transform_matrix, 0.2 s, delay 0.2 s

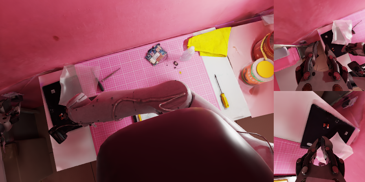R 308 278 51, 6 43 -90, 87 43 26, 6. L 384 424 218, 66 -24 -71, -34 -94 0, 21. Camera 189 13 1015, 15 -4 -99, -27 -96 0
right matrix: -0.497 0.866 0.057 0.308 0.793 0.427 0.434 0.278 0.352 0.261 -0.899 0.051; gripper: 0.006
left matrix: 0.667 -0.342 0.662 0.384 -0.244 -0.940 -0.239 0.424 0.704 -0.002 -0.710 0.218; gripper: 0.021

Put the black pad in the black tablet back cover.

right matrix: -0.497 0.864 0.081 0.303 0.781 0.405 0.476 0.297 0.379 0.299 -0.876 0.020; gripper: 0.003
left matrix: 0.668 -0.342 0.661 0.384 -0.244 -0.940 -0.239 0.424 0.703 -0.002 -0.711 0.219
